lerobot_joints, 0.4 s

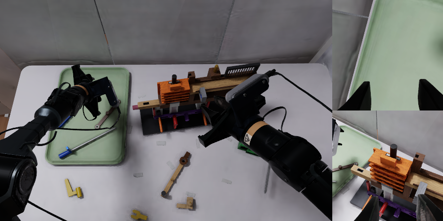R joints 35 70 -57 -11 22 9, 323 -94 323, 71 47 -52, 57 -82 3, 32. L joints -7 114 -70 13 10 52, 499 242 106, 64 -6 -77, -74 -32 -59, 42. Camera 67 12 864, 41 -1 -91, -1 -100 0
{"right_j1.pos": 35.2, "right_j2.pos": 70.1, "right_j3.pos": -56.8, "right_j4.pos": -11.3, "right_j5.pos": 22.1, "right_j6.pos": 8.7, "right_grip.pos": 33, "left_j1.pos": -7.1, "left_j2.pos": 114.2, "left_j3.pos": -70.3, "left_j4.pos": 13.1, "left_j5.pos": 10.1, "left_j6.pos": 52.0, "left_grip.pos": 42}

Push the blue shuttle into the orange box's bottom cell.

{"right_j1.pos": 35.2, "right_j2.pos": 70.1, "right_j3.pos": -56.8, "right_j4.pos": -11.3, "right_j5.pos": 22.1, "right_j6.pos": 8.7, "right_grip.pos": 34, "left_j1.pos": 1.5, "left_j2.pos": 120.2, "left_j3.pos": -84.5, "left_j4.pos": 5.5, "left_j5.pos": 41.5, "left_j6.pos": 47.1, "left_grip.pos": 42}
